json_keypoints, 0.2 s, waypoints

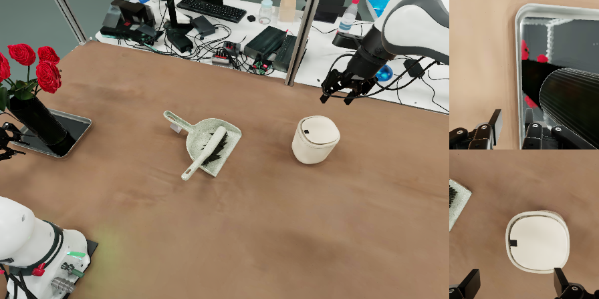R 624 -134 267, -13 22 -97, 47 -84 -26, 85. L 257 867 71, 35 -1 -94, 94 2 35, 28. Camera 21 10 798, 53 18 -83, 32 -95 0
{"right": {"points": [639.5, -160.5, 382.6, 599.5, -89.7, 280.0, 648.7, -178.0, 253.2]}, "left": {"points": [214.8, 867.5, 183.1, 279.1, 866.9, 78.9, 234.4, 866.1, 62.3]}}

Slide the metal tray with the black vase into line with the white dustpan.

{"right": {"points": [638.9, -161.6, 383.0, 599.1, -90.9, 280.5, 648.1, -178.7, 253.7]}, "left": {"points": [212.3, 868.0, 184.9, 278.4, 868.9, 81.9, 233.2, 867.9, 64.3]}}
